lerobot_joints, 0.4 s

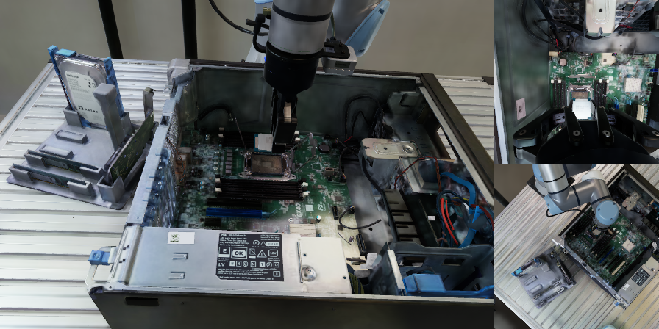R joints 62 -108 145 -128 -91 64, 316 -22 87, 0 0 -100, 100 -3 0, 41. Camera 762 -104 473, -70 5 -71, 2 100 6
{"j1.pos": 62.1, "j2.pos": -107.6, "j3.pos": 144.6, "j4.pos": -128.3, "j5.pos": -90.9, "j6.pos": 63.9, "grip.pos": 47}

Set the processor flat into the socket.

{"j1.pos": 62.2, "j2.pos": -101.3, "j3.pos": 148.2, "j4.pos": -138.0, "j5.pos": -90.9, "j6.pos": 64.1, "grip.pos": 35}
